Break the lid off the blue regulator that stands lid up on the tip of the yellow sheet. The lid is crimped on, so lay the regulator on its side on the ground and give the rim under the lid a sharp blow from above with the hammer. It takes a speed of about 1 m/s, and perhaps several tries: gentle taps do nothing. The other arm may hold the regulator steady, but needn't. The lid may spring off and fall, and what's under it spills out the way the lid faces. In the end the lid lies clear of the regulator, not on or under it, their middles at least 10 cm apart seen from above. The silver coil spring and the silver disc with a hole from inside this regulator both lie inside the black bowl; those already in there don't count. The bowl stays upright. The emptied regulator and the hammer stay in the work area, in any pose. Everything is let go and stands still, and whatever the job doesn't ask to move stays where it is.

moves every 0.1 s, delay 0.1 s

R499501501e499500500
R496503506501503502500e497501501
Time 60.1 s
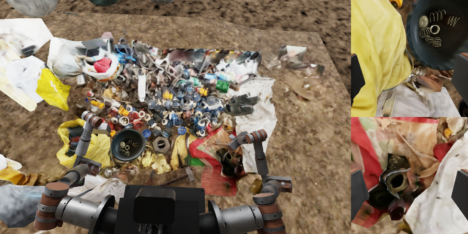C562 R606800363501596528577481561071e641774290 L381796371498600503600502496072e364774314

R493508511501507503500e494502501
R489513515501510504500e491504502
R485516518502512505500e488505502
R482521520502514506500e486506502
R478525521502516506500e483506503
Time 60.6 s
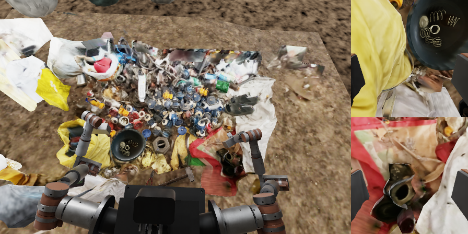C562 R602807369501595530588485546071e636776290 L380796371498600503600502496072e364774314

R475528522503517506500e481506504
R472531523503517506500e479506504
R469533522503517506500e477506504
R466534521505517505500e476506504
R463535520506516505500e475505504
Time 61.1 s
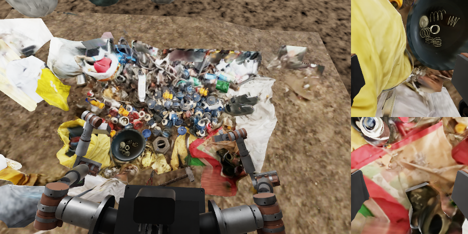C562 R588824380502593536599493513071e626779292 L380796371498600503600502496072e364774314

R460534518506514506500e474504505
R458532516507513506500e474503505
R455530513508511505500e474502505
R453527511508509506500e474501505
R452524509509507506500e475500505
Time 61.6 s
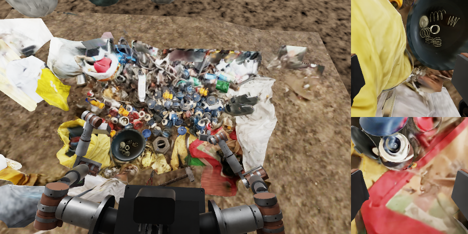C562 R567842389504588548599503487071e613781294 L380796371498600503600502496072e364774314

R451521506509505506500e476500505
R451518504509503507500e477499504
R453515502508502508500e479499504
R455512500507500507500e480498504
R458509499507499507500e482498504
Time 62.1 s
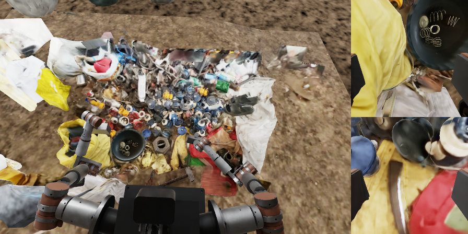C562 R543853392498579561596518480071e601781296 L380796371498600503600502496072e364774314

R462507498506498507500e485498503
R468505497505497505500e487498502
R474503497504498504500e489498502
R481502498502498504500e492498502
R489501500e495499502
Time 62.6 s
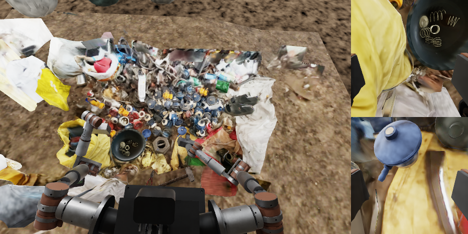C562 R526856391489572569595529485071e595781298 L380796371498600503600502496072e364774314

R496500501e497499501
hold
hold
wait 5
R495507502501502500500
R491513504501503499500
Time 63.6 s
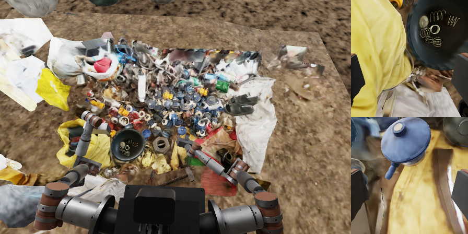C562 R524857391488571569594530486071e592780298 L380796371498600503600502496072e364774314

R484518506500503499500
R482521511500503499500
R486519512
R491514512
R496510511
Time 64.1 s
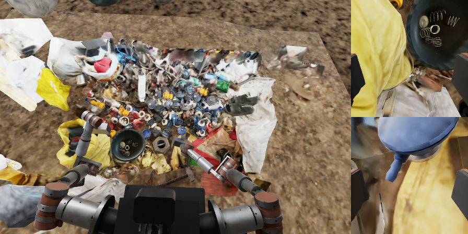C562 R517867396492571570594529482071e574775301 L380796371498600503600502496072e364774314

R497508509
R498503505500501500460
R499498501500501500460
R501498499500500500460
R502499498500500500464
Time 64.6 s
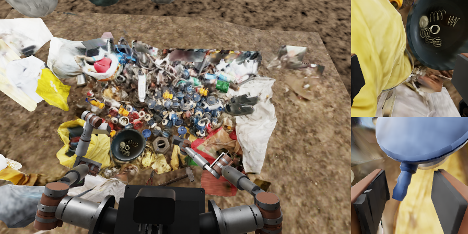C562 R516868400492571570594529482029e566770305 L380796371498600503600502496072e364774314

R504500497500500500478
R503499497500500500490
R503499498500500500490
R502499499500500500490
hold
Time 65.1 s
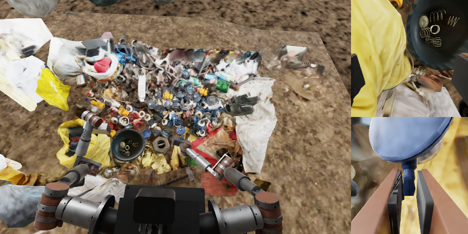C562 R517868398492571570594529481011e570773302 L380796371498600503600502496072e364774314

hold
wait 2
R500493493
R499485486500499499490
R498483468498492496490
R498481453495487492490
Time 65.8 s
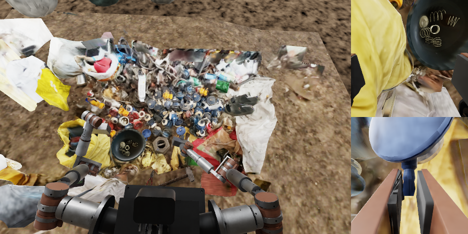C562 R516863393491571570595527484011e577776300 L380796371498600503600502496072e364774314

R500484450497477486490
R498484454500468483490
R500488464503465482490
R500490473504464482490
R502491477504465483490
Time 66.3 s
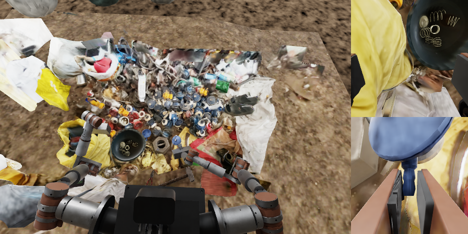C562 R514856369480578560594498534011e599778300 L380796371498600503600502496072e364774314

R501490478504465483490
R501491478505464482490
R500490479505464483490
R499491478505465483490
R497491479506465484490
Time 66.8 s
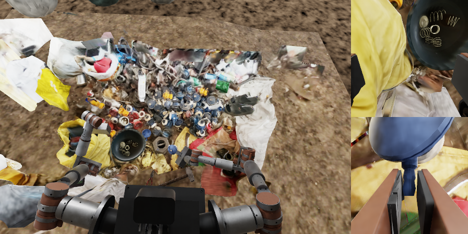C562 R514852356470583547546470584011e609767313 L380796371498600503600502496072e364774314

R493493480509464485490
R489495481511464486490
R484498482513465488490
R478499483514464491490
R475502483516464493490
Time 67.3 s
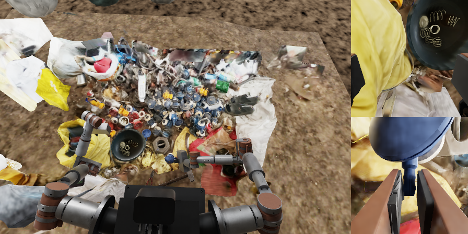C562 R509850346463584539474450583011e606756324 L380796371498600503600502496072e364774314

R473503485518465495490
R471505483518464495490
R470505483518464495490
R472504485517466495490
R473505486516468495490
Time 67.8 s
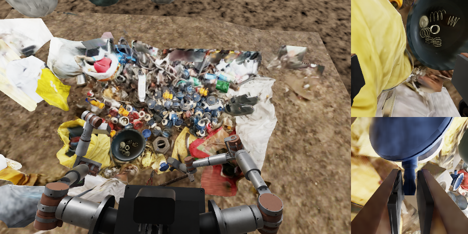C562 R494853338447577535427437528011e595751328 L380796371498600503600502496072e364774314

R482513491512477498490
R491521496508486499490
R498519497503494499490
R499513498
R500506500
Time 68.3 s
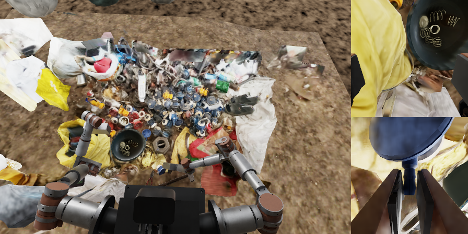C562 R487859336440574530421438495011e586751328 L380796371498600503600502496072e364774314

hold
R500501498
hold
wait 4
R501499498
R501497498
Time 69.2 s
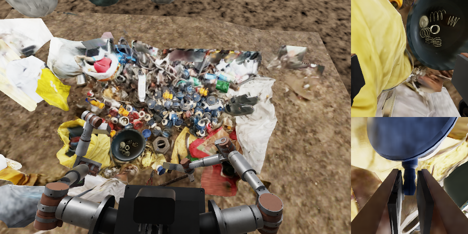C562 R487860336440574530421438495011e585751327 L380796371498600503600502496072e364774314

R500498493
R499499490
R499501490
R499503492
R499502495
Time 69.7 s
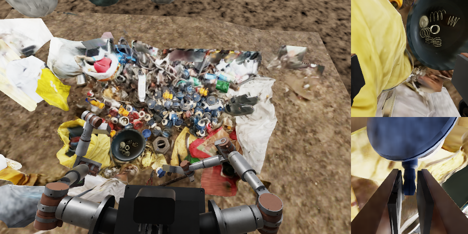C562 R487860331440574529421439494011e585752327 L380796371498600503600502496072e364774314

R500500498
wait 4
R500501500
R500502500
R500502500
R500503500
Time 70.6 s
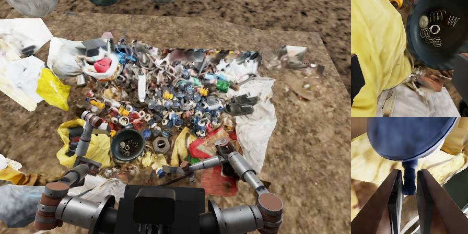C562 R487861330440575529421439495011e586753326 L380796371498600503600502496072e364774314

R500500500
R500500500
hold
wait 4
R500500500500500500538
R500500500500500500538
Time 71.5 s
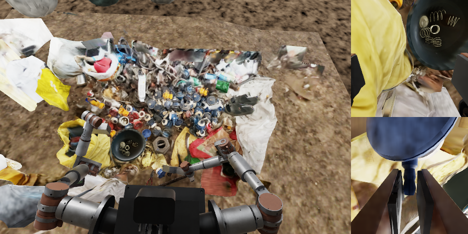C562 R487861331440574529421438495018e585753326 L380796371498600503600502496072e364774314

R500500500500500500523
hold
hold
hold
R506492497
R513485495
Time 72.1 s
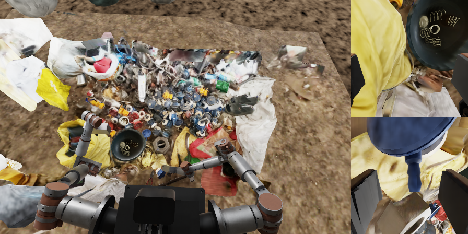C562 R487860330440574529421438495048e586753326 L380796371498600503600502496072e364774314

R523481493495508497500
R535482496490517493500
R536489498485525490500
R535496501482531488500
R533498500481532488500
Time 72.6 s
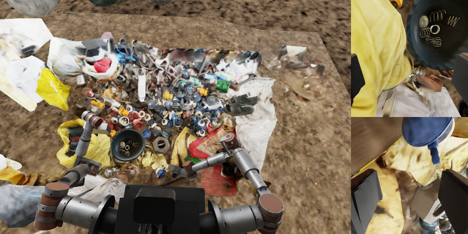C562 R502854326458586529418450529048e591746331 L380796371498600503600502496072e364774314

R533499500481532488500
R533506497481532487500
R532511492481532487500
R526520484485526490500
R520528479488521492500
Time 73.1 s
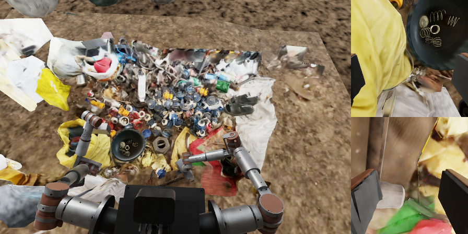C562 R519857324492599511446487583048e591746331 L380796371498600503600502496072e364774314

R514524482491514494500
R508516488494508497500
R503507493498503499500
R501502498
hold
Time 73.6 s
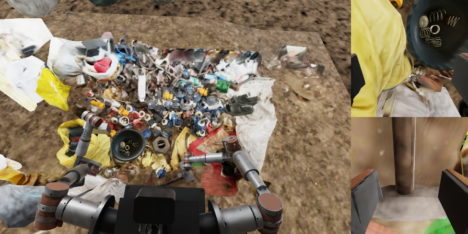C562 R525865318501600500462500593048e592753326 L380796371498600503600502496072e364774314

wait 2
R503506498500501500500
R505513496
R505519496499501500500
R503522498
R502519499
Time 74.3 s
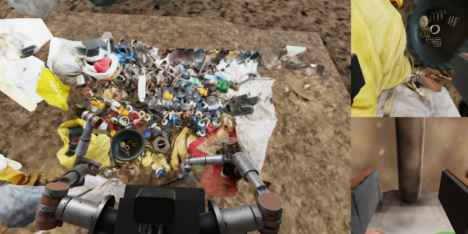C562 R527871317501600500463501593048e592756324 L380796371498600503600502496072e364774314

R500514498
R500509499
R500505499
R500502500500501500460
R500500500500501500460
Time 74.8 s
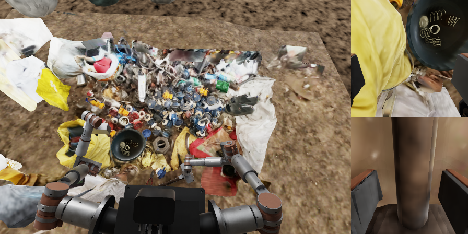C562 R528877316501600499464501593048e591759322 L380796371498600503600502496072e364774314

R500500500500500500472
R500500500500500500476
R500500500500500500476
R500500500500500500476
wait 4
R500494501501501502490
R499488502501501504490
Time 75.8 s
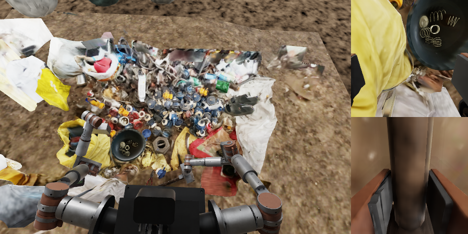C562 R527877316500600500464500593025e592759322 L380796371498600503600502496072e364774314

R496478505501503510490
R494470508501506514490
R493462511500513519490
R489456514499518523490
R488456516497522525490
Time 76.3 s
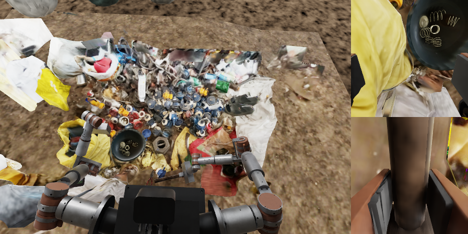C562 R522862318474597503480492598025e609754324 L380796371498600503600502496072e364774314

R487457516495524527490
R487459514493524527490
R487461513491524526490
R485463511489523527490
R484463510488521528490
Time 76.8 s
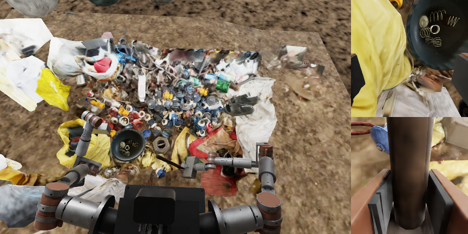C562 R515840327435574516528505596025e634755315 L380796371498600503600502496072e364774314

R484464509486519528490
R483464508485517529490
R483465507484515530490
R482465506483513530490
R482464503483509531490
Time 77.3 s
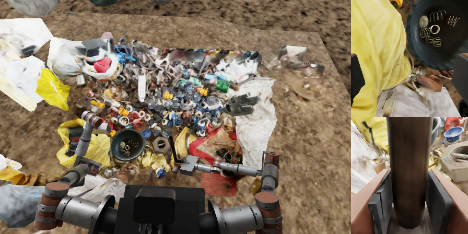C562 R505820332410535528543549576025e640762304 L380796371498600503600502496072e364774314

R481463501483506532490
R481464500483504532490
R481464499482503532490
R482464496483499533490
R482463495484497534490
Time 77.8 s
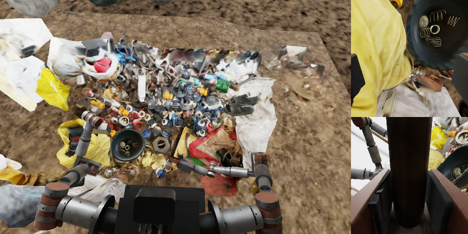C562 R496800333407486534506586551025e629768304 L380796371498600503600502496072e364774314

R483466494486495531490
R485470493488494528490
R488475495491495523490
R490480496492496519490
R493486497494497513490
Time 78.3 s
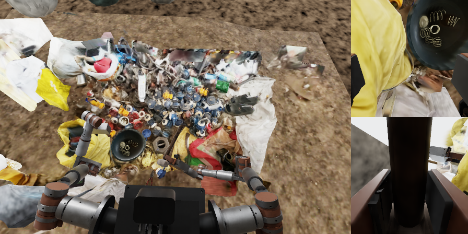C562 R488784331422448534457585530025e610777301 L380796371498600503600502496072e364774314

R495491498497498508490
R498495499499499504490
R499498500
hold
hold
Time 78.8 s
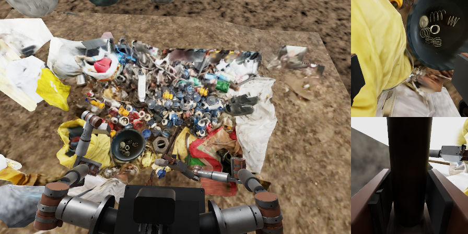C562 R487781331427441535447581526025e603779298 L380796371498600503600502496072e364774314

R493570503490500478490
R486641505480500456490
R490669504478500450490
R491674505478500450490
R498520500497500494490
R505360494519500539490
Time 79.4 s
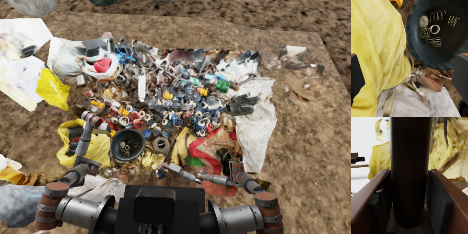C562 R482848334411515543510599488025e602782294 L380796371498600503600502496072e364774314

R500500500500500500490
R500500500500500500490
R491548503497500486490
R498518504499500496490
R497503500
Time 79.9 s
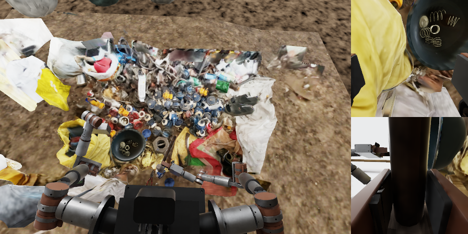C562 R482831332410495543496600503025e605782293 L380796371498600503600502496072e364774314

R500505501
hold
hold
hold
R504500500500498495490
R509502501499496490490
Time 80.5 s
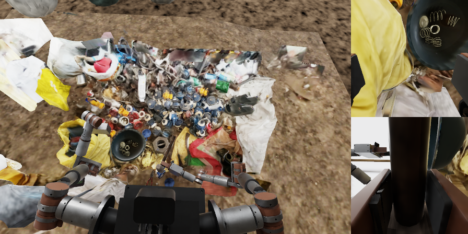C562 R482833332409496542497600502025e605781294 L380796371498600503600502496072e364774314

R518504504499493482490 L498497499501504499500
R524508506499491475490 L497494498501508499500
R529510507500490470490 L493490496501514499500e473492498
R533515509501489466490 L491486494502520497500e463489497
R533519509501490465490 L486482492503525497500
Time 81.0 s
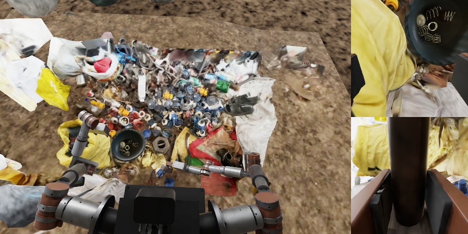C562 R494839333412539527541591501025e622769306 L379793370502600504598499479072e358771314

R532522510501492464490 L486480491504528497500
R530526509500494464490 L486479491504529496500
R529529509499495464490 L486479491504529496500e456477492
R526532507497498464490 L485479492504529496500e453473491
R523534507496500464490 L483479490503529497500
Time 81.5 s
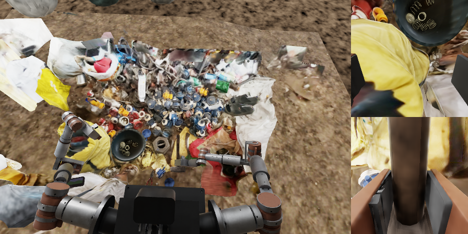C562 R513855337456588515590544505025e616759319 L373782366513599507572495431072e339763311

R515534505494503469490 L485478491504529497500
R511534503493506473490 L486479491504529496500e469475491
R503529499495504484490 L486479491503528496500e468473491
R500526499498502493490 L484480491503527497500
R500519499 L488483493503522497500
